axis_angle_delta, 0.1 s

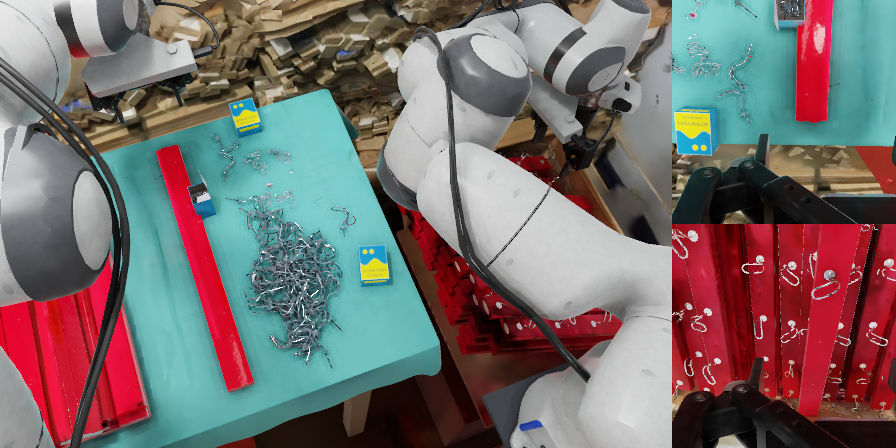R 449 -554 -93, -14 17 -97, 99 5 -14, 88. L 630 116 146, -8 -1 -100, 0 100 -1, 87. Camera -55 69 987, 43 -16 -89, -35 -94 0

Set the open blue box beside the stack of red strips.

right position: 0.0 0.0 0.0
left position: -1.0 -0.2 -0.4; rotation: 0.18 -0.97 0.18 0.1; gripper: 8.2
